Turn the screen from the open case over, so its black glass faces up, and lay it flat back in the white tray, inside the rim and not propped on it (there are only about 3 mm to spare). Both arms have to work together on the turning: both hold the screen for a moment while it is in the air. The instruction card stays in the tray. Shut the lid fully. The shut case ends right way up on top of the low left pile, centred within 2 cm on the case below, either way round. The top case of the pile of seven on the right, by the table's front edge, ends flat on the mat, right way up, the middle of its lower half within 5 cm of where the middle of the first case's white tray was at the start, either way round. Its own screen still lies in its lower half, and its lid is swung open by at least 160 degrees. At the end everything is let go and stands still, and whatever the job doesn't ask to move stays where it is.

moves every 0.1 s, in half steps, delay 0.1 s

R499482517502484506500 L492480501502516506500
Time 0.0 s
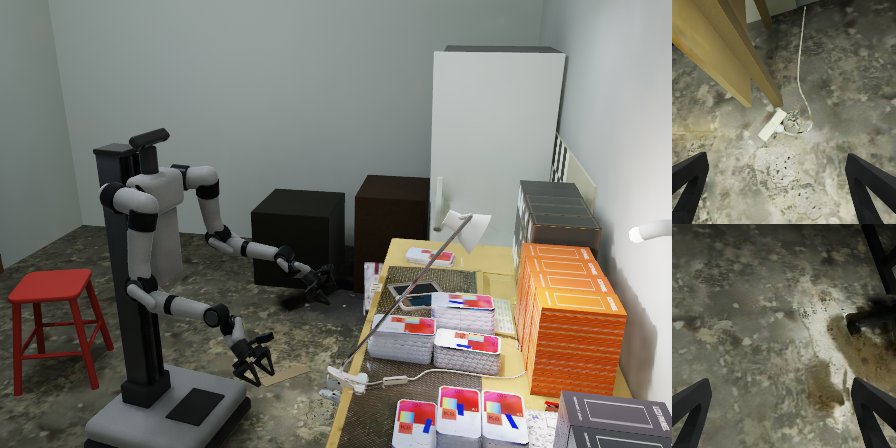C520 R447758633564567463468479408089e340704681 L494758772575566493469525408089e379703797

R504464537503468509500 L480464505502530512500
R502456544504460511500 L477454514505536513500
R496460544505460513500 L476458510505536515500
R497458541505460513500 L472460505505538515500
R503450539503460514500 L477454506505538513500
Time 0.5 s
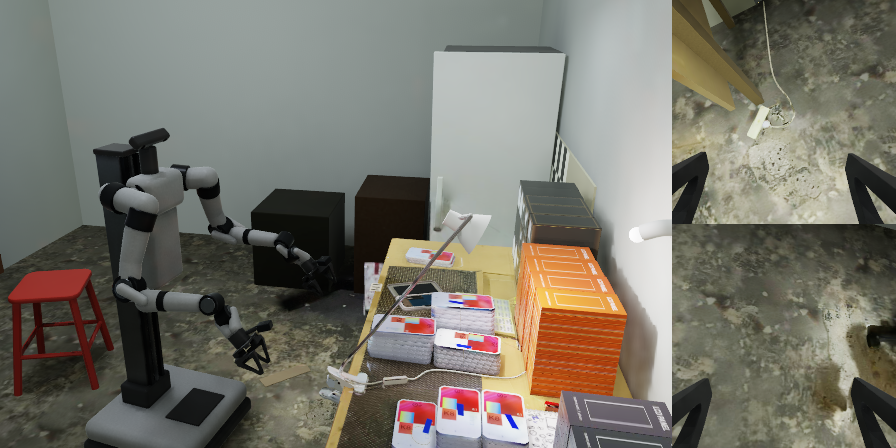C520 R445750641566573482495481402089e334699672 L489748773563573475444521420089e380698811

R503452539503460514500 L480452509505536513500
R501452540504460511500 L477454508505536513500
R498452539504462511500 L475454508506538513500
R497454539503462514500 L477452508506538513500
R499452540501460515500 L479450505506538513500
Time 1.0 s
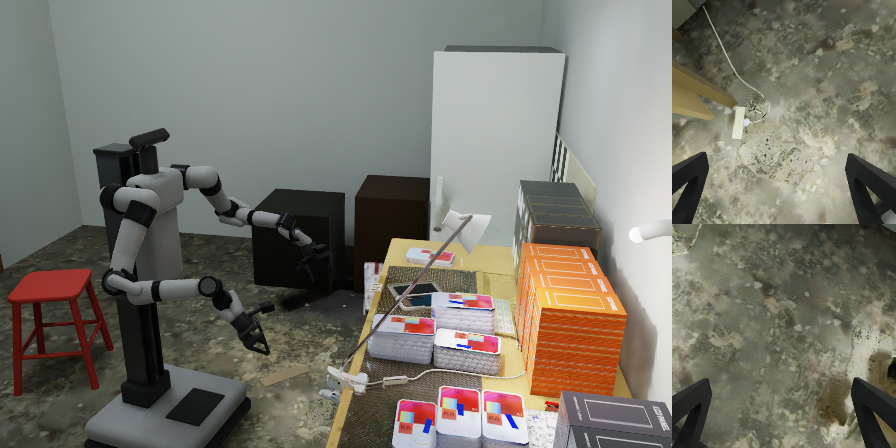C520 R445739652559580506530485406089e333688658 L483737774543581460419515443089e384684826

R500450536500460513500 L478450503506540511500
R501448534499460511500 L479452505508540510500
R503450533499460509500 L479454507508538510500
R503452533496462508500 L481454507507536508500
R502452531494462508500 L482456510508536506500
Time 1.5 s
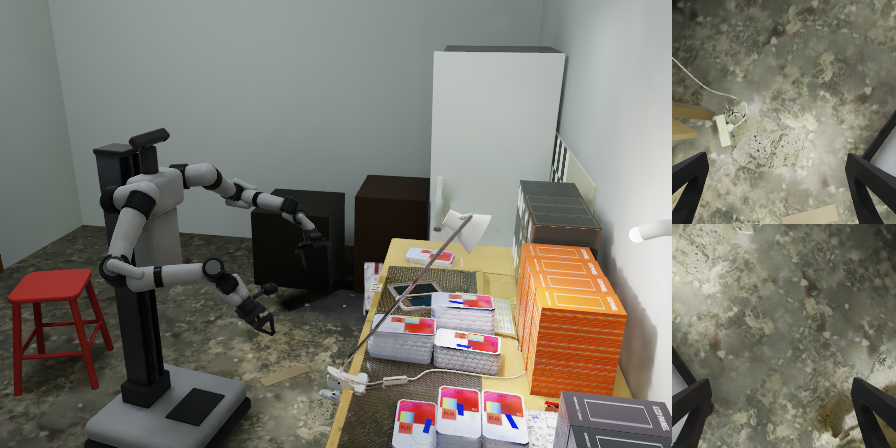C520 R444729663545586526561492422089e337673650 L478725774520586453404508474089e389669834

R502456529494460508500 L480460509510536505500
R503454527494460506500 L481462513512536504500
R500458523492462507500 L484462514511536502500
R498460526492462507500 L486462513511534501500
R500460525491462505500 L485464512511534501500
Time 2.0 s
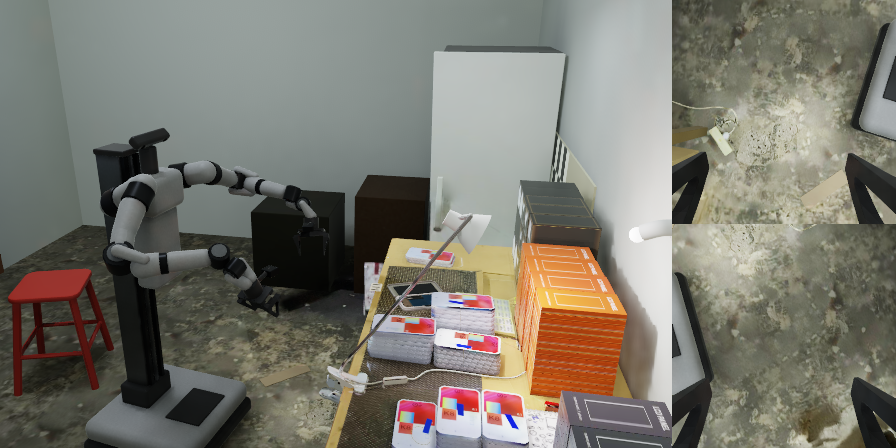C520 R443719671528589535585494447089e342662646 L472714775502590456400505507089e391657837

R503460527489462504500 L485464512513536500500
R502462529489460504500 L487466513514536497500
R502462529489460504500 L487466513513534495500
R502462529488460502500 L485466512511534496500
R502464529488460502500 L485468512513536495500
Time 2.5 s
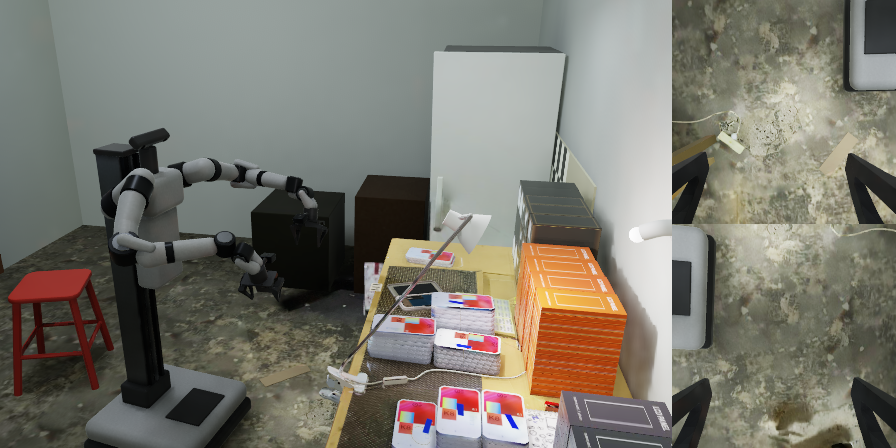C520 R442711678513593534597495478089e346655646 L468705777491594467408505539089e393650838

R502466529488460502500 L486468509513538494500e506458500
R501468527488460502500 L486468509511538494500e506456498
R500468525487460500500e525460506 L491464511511536494500
R500468525487460500500e524454509 L496464512510534492500
R501466523489460498500 L492472509508536493500
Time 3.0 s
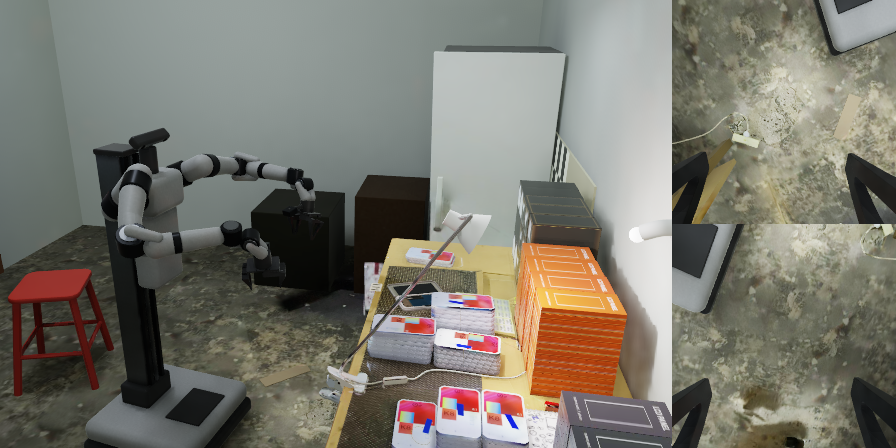C520 R441704684501596527599495513089e352649648 L464697778487597480426504568089e394643838

R502464525490460497500 L491474510506536494500e504466494
R501470523489460498500 L494472508506536492500e504460494
R502474518489460499500e526456514 L495468504506536492500
R502474518489460498500e527448516 L499470509505536490500
R505468520490462495500 L494478508504536492500
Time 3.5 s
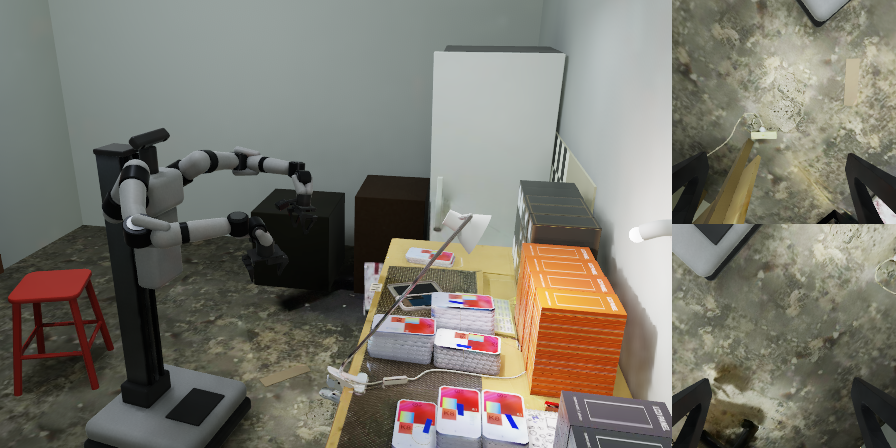C520 R440698689493598518588497547089e357642650 L461690780488599491453503588089e395637837

R510466522494460494500 L495480504502536493500e507474489
R504476518492460496500 L496478501502536493500e508468487
R504480511492462496500e522458520 L500474500501538491500
R502478512492460494500e522450522 L502474499499538492500
R506472517493460492500 L496484501500538494500
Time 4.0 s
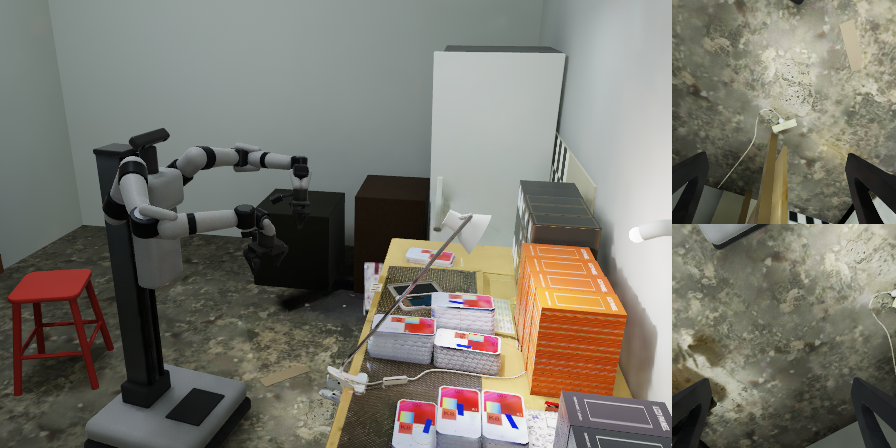C520 R440694693492599510567498574089e362636653 L460686781493600498485501599089e396633835

R507474521497460492500 L494484500500538494500e508476487
R505480515496460493500 L494480500500538494500e507468485
R504484507494460494500e522464526 L497476497497538492500
R505484509494460494500e523456530 L499476498499538492500
R507476514496460493500 L494486500501538496500
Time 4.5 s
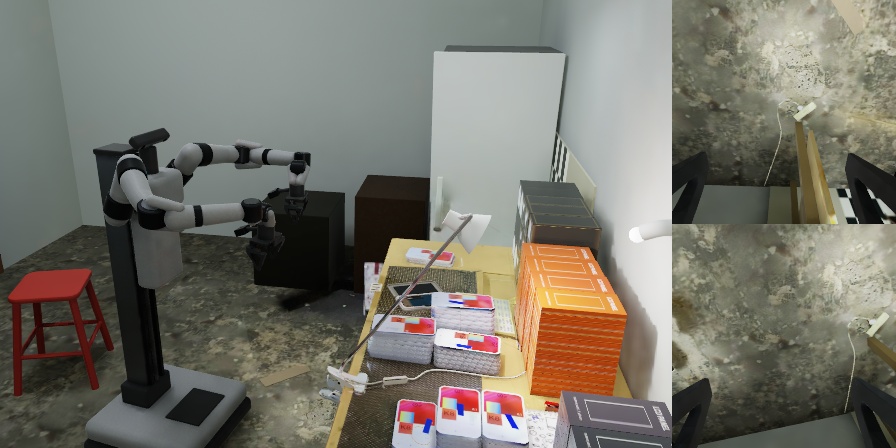C520 R440690696494600506537497593089e366631657 L459682782499600500519500598089e398629832

R506478517496462493500 L497490499499522496500
R505482513496466493500 L501490497499506498500
R504488505494474496500e515466525 L499498496e498480494
R505488502494474496500e514460529 Le497476492
R505482509494468494500 L502496499
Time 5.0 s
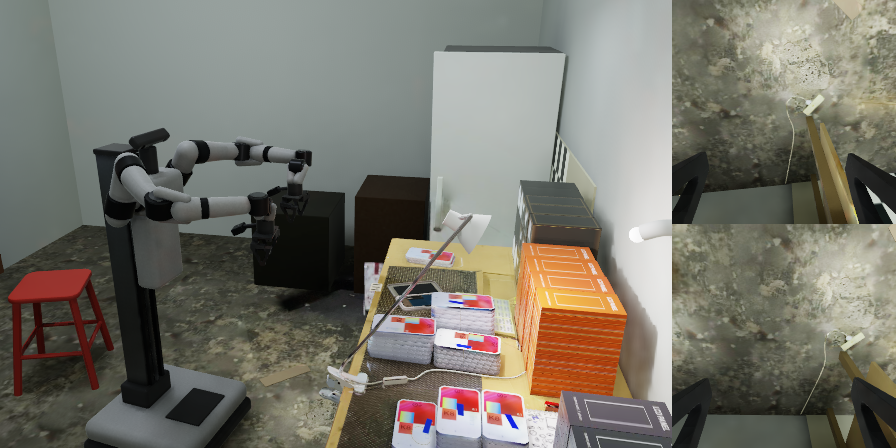C520 R440687699497600503509497600089e370627662 L458681782500600501532499595089e399626829

R506484513496474493500 L502494499
R506490506497488497500
R504494501e504484511 Le499486496
R502496499e501484510 Le499486496
R503496501
